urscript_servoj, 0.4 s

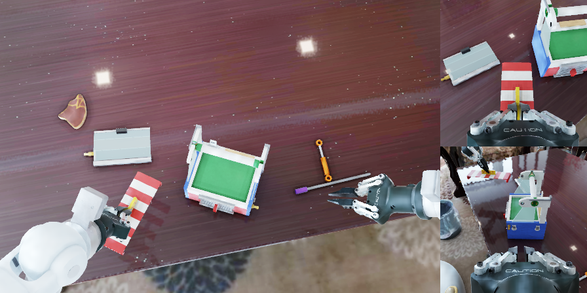R joints -8 2 -49 107 54 -3 -38, 399 -234 178, 33 69 -64, 90 -44 0, 12. L joints -18 -23 70 -115 -91 40 -19, 463 180 129, 40 -29 -87, -59 -81 0, 6. Camera 183 38 1148, 35 -7 -93, -19 -98 0
servoj([-0.1434, 0.0419, -0.8602, 1.8714, 0.9363, -0.0505, -0.6570]) # right
rq_move(224) # right
servoj([-0.3106, -0.3993, 1.2219, -1.9987, -1.5861, 0.6898, -0.3254]) # left
rq_move(240) # left

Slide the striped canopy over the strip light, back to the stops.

rq_move(223) # right
servoj([-0.5380, -0.4746, 1.3741, -1.9337, -1.3552, 0.7256, 0.0747]) # left
rq_move(255) # left
